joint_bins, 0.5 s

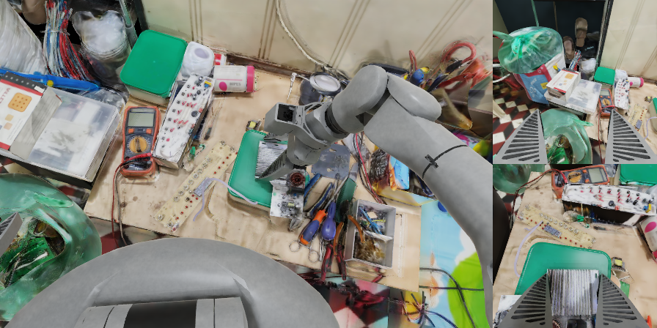R joints -10 -37 -59 -57 1 -13 58, 535 -193 89, 7 38 -92, 98 -20 0, 88. L joints 107 -2 -10 -159 -5 49 -6, 361 274 318, 81 1 -59, 2 -100 1, 119. Camera 249 -76 835, 34 -9 -94, -6 -100 7

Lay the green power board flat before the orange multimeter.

127 118 131 105 130 114 133 102 128 128 128 128 128 128 128 253
